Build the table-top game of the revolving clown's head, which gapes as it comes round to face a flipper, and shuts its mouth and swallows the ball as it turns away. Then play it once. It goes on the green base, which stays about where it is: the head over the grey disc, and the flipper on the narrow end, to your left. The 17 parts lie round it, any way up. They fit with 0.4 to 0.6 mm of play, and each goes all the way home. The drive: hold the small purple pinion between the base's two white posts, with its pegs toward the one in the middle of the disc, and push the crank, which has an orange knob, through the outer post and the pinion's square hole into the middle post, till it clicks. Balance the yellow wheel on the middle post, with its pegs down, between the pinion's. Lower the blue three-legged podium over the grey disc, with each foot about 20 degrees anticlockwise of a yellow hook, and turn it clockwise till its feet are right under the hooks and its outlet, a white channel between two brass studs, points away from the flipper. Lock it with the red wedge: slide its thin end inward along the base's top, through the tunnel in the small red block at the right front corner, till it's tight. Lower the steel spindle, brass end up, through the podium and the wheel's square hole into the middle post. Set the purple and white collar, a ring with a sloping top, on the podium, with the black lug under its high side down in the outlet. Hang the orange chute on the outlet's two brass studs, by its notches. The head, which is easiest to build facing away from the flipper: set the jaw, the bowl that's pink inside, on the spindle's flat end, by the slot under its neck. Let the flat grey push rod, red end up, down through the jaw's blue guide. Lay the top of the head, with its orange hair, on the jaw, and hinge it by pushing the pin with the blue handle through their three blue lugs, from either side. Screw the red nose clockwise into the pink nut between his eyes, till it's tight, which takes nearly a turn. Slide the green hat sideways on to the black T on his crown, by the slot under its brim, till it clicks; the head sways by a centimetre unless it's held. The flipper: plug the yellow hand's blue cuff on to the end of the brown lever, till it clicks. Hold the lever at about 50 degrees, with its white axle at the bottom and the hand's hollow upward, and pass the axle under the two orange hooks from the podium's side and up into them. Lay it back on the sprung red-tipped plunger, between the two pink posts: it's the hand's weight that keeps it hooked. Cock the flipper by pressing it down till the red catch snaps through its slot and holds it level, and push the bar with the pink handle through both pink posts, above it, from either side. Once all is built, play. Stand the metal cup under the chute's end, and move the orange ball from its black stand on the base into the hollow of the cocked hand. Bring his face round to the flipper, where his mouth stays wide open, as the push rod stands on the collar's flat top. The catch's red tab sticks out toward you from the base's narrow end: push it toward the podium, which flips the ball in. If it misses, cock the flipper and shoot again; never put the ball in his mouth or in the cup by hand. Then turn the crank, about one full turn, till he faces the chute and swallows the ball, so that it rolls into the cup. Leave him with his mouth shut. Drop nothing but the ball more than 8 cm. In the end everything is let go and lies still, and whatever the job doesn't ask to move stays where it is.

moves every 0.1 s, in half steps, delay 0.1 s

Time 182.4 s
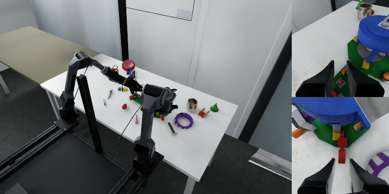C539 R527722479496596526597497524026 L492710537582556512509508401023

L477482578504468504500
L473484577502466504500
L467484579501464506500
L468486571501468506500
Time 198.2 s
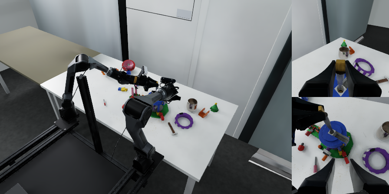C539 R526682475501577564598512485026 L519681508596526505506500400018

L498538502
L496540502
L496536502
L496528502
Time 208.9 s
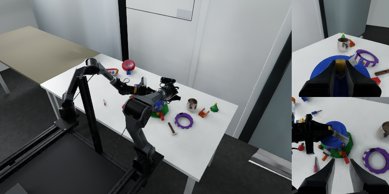C539 R526682475501577564598512485026 L519700507597523504503502400018

L500514498
L500514498
L500512500
L500510500
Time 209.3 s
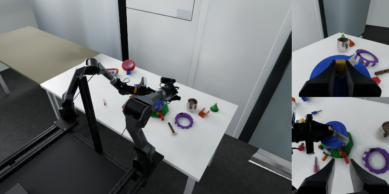C539 R526682475501577564598512485026 L519701507597523503503502400018

L500508500
L498506500
L498504500
hold
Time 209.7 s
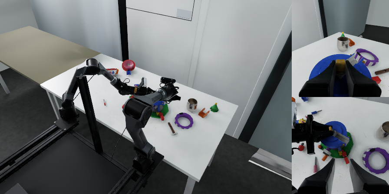C539 R526682475501577564598512485026 L519701507597524503503502400018

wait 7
L500498498
L500496500500498500490
L500496500500498500514
L500496502500498500512
L500496504500498500508
hold
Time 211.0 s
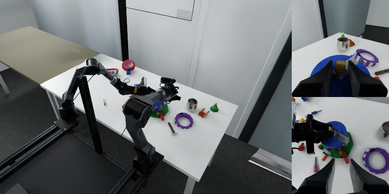C539 R526682475501577564598512485026 L519701507597523503503502400029

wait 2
L486496500
L476494499
L470494499
L476502499
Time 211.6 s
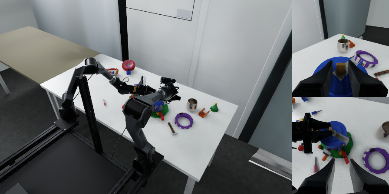C539 R526682475501577564598512485026 L517698507597523504503502400029

L480502498
L480502498
L478500495
L478500495
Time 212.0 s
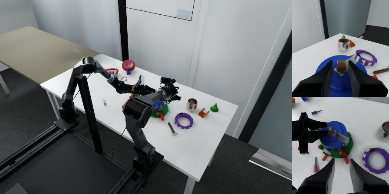C539 R526682475501577564598512485026 L515697508597523504504502400029

L479500493
L483502494
L489504495
L493506495
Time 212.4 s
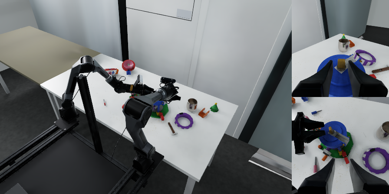C539 R526682475501577564598512485026 L513696508597523505504502400029

L493508495
L493510493
L495508493
L497506494
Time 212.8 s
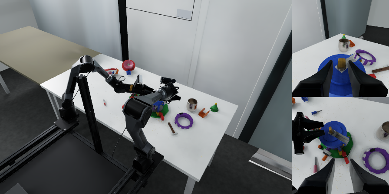C539 R526682475501577564598512485026 L512696508597523505504502400029

L498504496
L498504498
hold
hold
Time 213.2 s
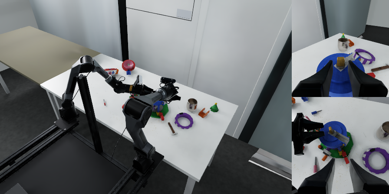C539 R526682475501577564598512485026 L512697507597523504503502400029

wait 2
R503480492498498500500
R506458483496496498500
R520472482483488494500
R534494486471482491500
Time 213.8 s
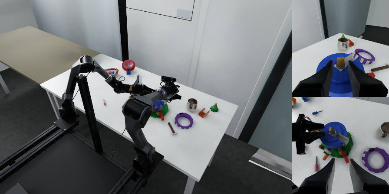C539 R527677474500578563599510486026 L512697507597523504503502400029

R541530493461478489518
R545556497457476489518
R547570497457474489508
R546574499457472489500
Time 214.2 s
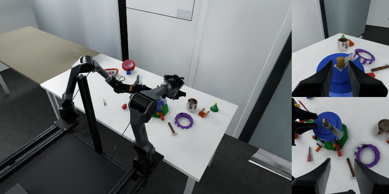C539 R535683473499589545600503496044 L512697507597523504503502400029

R546576499459470489500
R546578501459470489500
R530554499471478493500
R529556497472478495500
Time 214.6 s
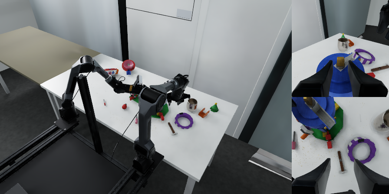C539 R542695474499597526600499510044 L512697507597523504503502400029

R530564498470478495500
R527558497472480495500
R523562495474480495500
R521560494478482495500
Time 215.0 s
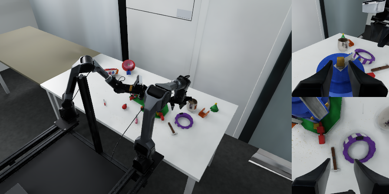C539 R546704474499599513598498519044 L512697507597523504503502400029

R519558494480484498500
R519552496484486498500
R514538500488488497500
R510530501492490497500
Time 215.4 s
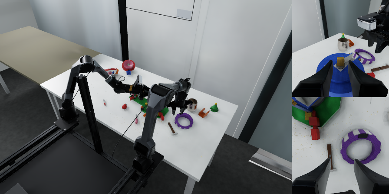C539 R549713473499600504597500525044 L512697507597523504503502400029

R508526503494492497500
R506526503496494498500
R504524502496494498500
R504524500496494498500
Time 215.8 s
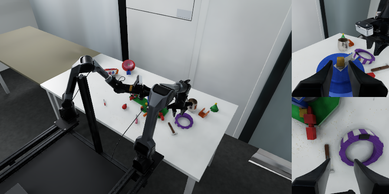C539 R549716473499600503597500526044 L512697507597523504503502400029

R500526496496494500500
R500528496496496500500
R498522496496496500500
R498516496
